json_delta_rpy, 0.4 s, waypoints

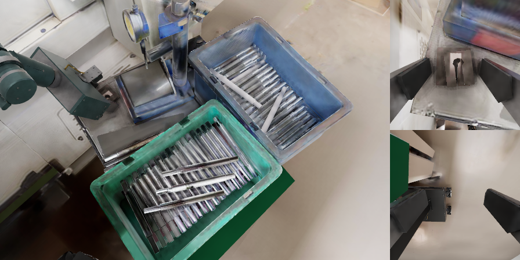R 426 -415 173, -1 1 -100, 3 -100 -1, 80. L 548 283 13, 42 -14 -90, -32 -95 0, 68. Camera 289 -81 668, 39 19 -90, 46 -89 1

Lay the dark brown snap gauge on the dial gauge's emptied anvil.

{"right": {"position": {"x": -1.0, "y": -1.8, "z": -1.0}, "rotation": {"roll": -0.1, "pitch": 0.0, "yaw": -0.1}}, "left": {"position": {"x": -0.8, "y": 0.0, "z": -1.3}, "rotation": {"roll": 0.5, "pitch": 0.1, "yaw": -0.5}, "grip": 0.47}}
